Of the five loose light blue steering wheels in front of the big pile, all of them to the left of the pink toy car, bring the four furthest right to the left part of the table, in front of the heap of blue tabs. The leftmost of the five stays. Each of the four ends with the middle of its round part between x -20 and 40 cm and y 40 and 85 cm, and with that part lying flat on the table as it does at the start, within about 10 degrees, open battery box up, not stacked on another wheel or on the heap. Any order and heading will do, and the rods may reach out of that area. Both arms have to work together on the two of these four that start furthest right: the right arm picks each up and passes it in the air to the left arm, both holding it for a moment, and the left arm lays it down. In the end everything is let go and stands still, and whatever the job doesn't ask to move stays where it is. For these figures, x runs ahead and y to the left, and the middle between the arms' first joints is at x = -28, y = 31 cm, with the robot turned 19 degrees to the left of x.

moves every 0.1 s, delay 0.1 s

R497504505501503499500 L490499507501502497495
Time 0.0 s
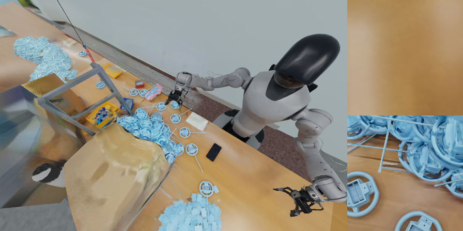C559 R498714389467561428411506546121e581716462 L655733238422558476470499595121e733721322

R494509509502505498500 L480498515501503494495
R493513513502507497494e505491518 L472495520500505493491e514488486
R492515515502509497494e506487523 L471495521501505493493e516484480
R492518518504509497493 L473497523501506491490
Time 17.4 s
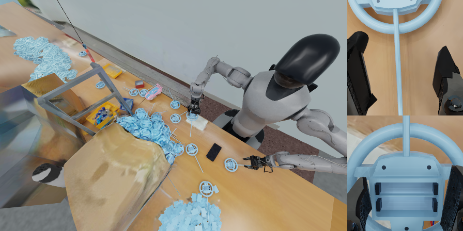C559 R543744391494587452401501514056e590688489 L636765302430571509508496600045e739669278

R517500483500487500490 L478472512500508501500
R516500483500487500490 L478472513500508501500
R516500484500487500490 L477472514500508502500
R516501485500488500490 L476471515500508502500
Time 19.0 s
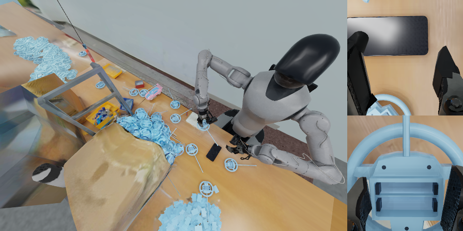C559 R566744370522587457410501456056e561660471 L599734331449571548566496575045e705700275

L469496521501514500500e450516507
L469497520500514500500e451512509
L480497514501508501500
L483498511501507500500
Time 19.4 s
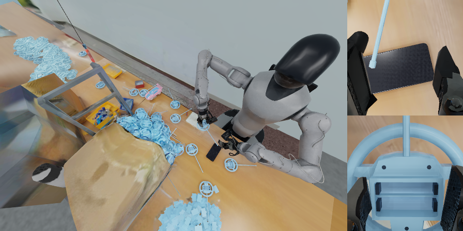C559 R566744370522587457410501456056e561660471 L590733337457571556577496564045e690704277

L484499512500509500500
L482497513500509500500
L488498509500506500500
L490499507500504500500
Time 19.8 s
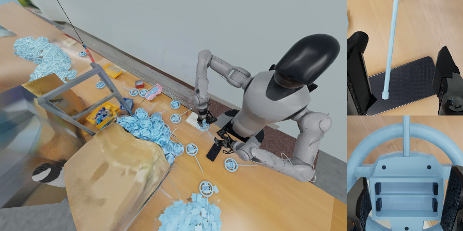C559 R566744370522587457410501456056e561660471 L583732342464571561584496554045e679704279

L491500507501504500500
L492499507501504500500
L493499506500503500500
L494499506500503500500
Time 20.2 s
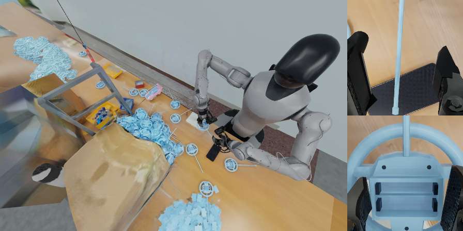C559 R566744370522587457410501456056e561660471 L581732343467571562586496551045e675703280

L495499505501503500500
L495500505501503500500e491492498
L495500505500503500500e491491497
L497500503
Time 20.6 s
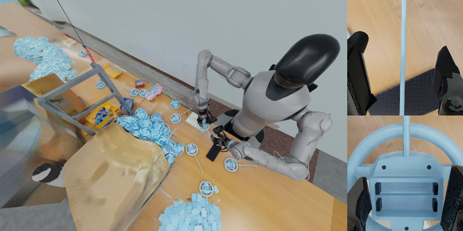C559 R566744370522587457410501456056e561660471 L579732345469571564588496547045e672702280

L498499502
hold
hold
hold
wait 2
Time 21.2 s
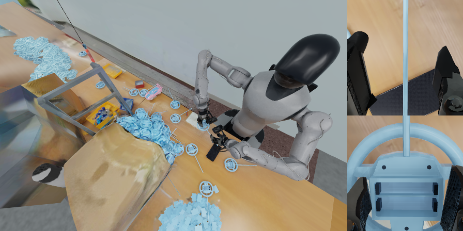C559 R566744370522587457410501456056e561660471 L578732345470571564589496546045e670701280

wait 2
L497508505
L495515509
L495518511
L497510506
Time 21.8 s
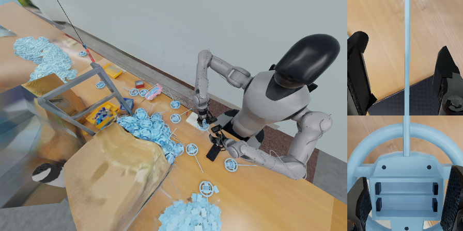C559 R566744370522587457410501456056e561660471 L577736348470571564589496546045e669702281

L499509503
L499510501e499497498
L500511502e499495497
L500509498
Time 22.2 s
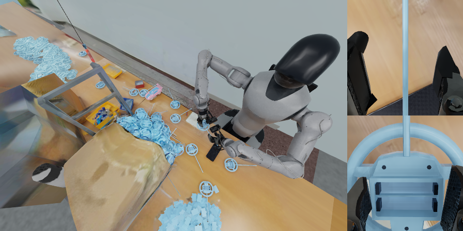C559 R566744370522587457410501456056e561660471 L576739350470570565589496546045e669703283

L500507498
L500507499
L500507500
L500507500e498495497
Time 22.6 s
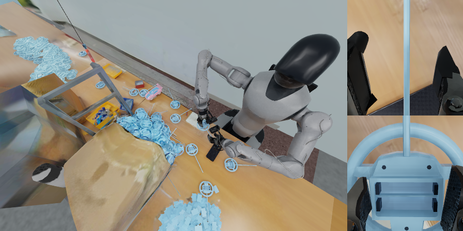C559 R566744370522587457410501456056e561660471 L576742349470571564589496546045e669703282

L500505501e498493495
L500504497499500500460
L500501497500500500460
L500501497500500500467
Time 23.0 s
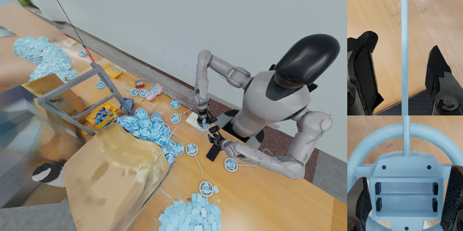C559 R566744370522587457410501456056e561660471 L576743350470570565589496545013e668701281

L500501498500500500487
L500501498
L500500498
L500500498
L500501498
L500501498
L500500498
L500500498
L500501498
L500501498
L500500498
L500500498
L500501498
L500501498
L500500498
L500500498
L500501498
L500501498
L500500498
L500500498
L500501498
L500501498
L500500498
L500500498
L500501498
L500501498
L500500498
L500500498
L500501498
R500500500500500500524 L500501498
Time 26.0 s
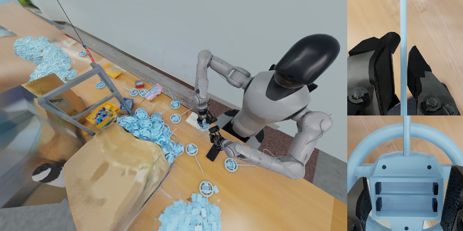C559 R565744370522587457410501456056e561660471 L576743350471570565589496545005e668701281

R500500500500500500524 L500500498
R500499500500500500521 L500500498
R500499500500500500506 L500500498
R497492505 L500500498e499491494
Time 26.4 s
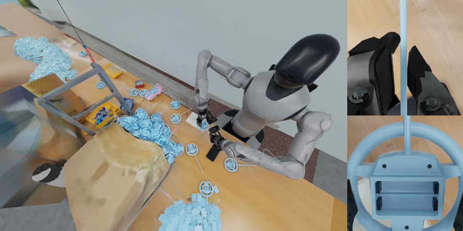C559 R565744370522587457410501456079e563661473 L576743350471570565589496545005e668701281

R494484511 L500500498e498490494
R489481515498503499500 L505503486
R487482516497507499500 L511504477
R484488517495512497500 L515506469
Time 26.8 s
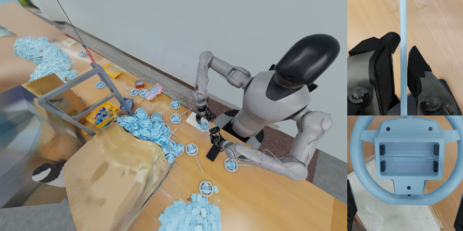C559 R563740376522588458409502458079e568668478 L577744347471570565589496545005e670699279

R484494518494515496500 L516505469500498500496
R483499519494516495500 L518505469500496500496
R485501519495516495500 L521505470500495500496e530491487
R484503521496517495500 L524505473500493500496e534490487
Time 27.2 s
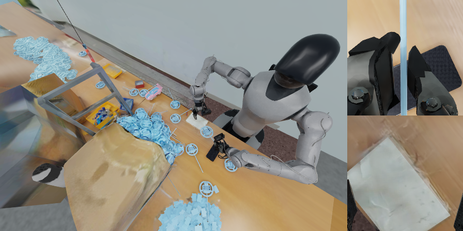C559 R556738384517584448403505478079e585686487 L585746334468570564587496548005e682697274

R484503521496517495500 L525507474499491500496
R484503522496516495500 L528507477500491500496
R484503522496516496500 L528506477500490500496
R483503522496517496500 L528506477500489499496
